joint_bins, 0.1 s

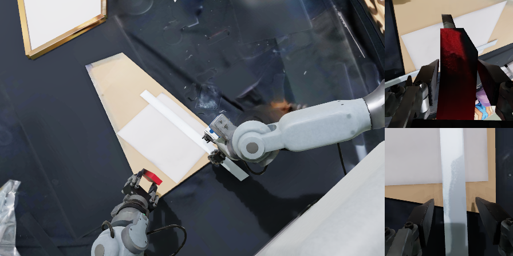R joints -47 63 -37 89 81 -28 56, 339 -58 38, 29 5 -95, 14 -99 0, 50. L joints 79 -58 -19 -99 -148 0 -42, 382 156 144, 45 -50 -74, 89 16 43, 43. Camera 143 200 1126, 26 -22 -94, -64 -77 0

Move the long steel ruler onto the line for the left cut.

132 127 122 126 130 132 126 123 128 128 128 128 128 128 128 55
